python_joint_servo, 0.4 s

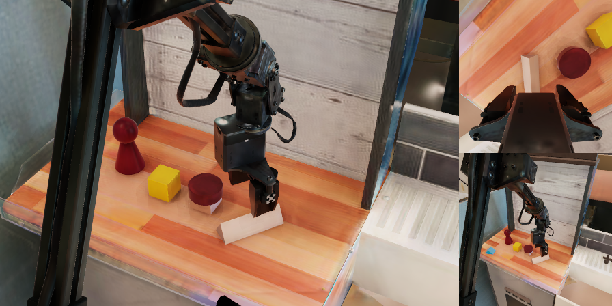R joints 8 30 13 2 45 -137, 346 52 51, 1 1 -100, 60 80 1, 52. Camera -124 -192 530, 67 39 -63, 50 -87 0
arm.servo_j([0.143, 0.530, 0.229, 0.039, 0.784, -2.383])
arm.gripper.move(0.052)

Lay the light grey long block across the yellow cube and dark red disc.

arm.servo_j([0.115, 0.552, 0.227, 0.041, 0.784, -2.465])
arm.gripper.move(0.053)
